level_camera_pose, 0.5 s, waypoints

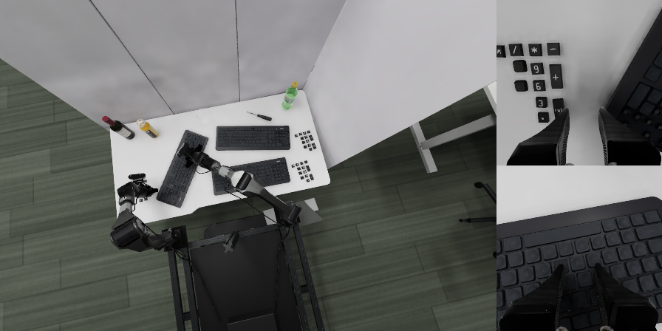R -336 1205 319, -52 79 32, 51 -1 86, 30. L -536 1172 99, -4 100 2, 99 4 14, 31. Camera 1230, 0 98 21, 100 0 0
R416801330448579532551499586030 L366793275496600502599504514031

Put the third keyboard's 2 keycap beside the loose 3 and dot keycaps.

R416804328449580531551500586031 L383793275496600503598505480031
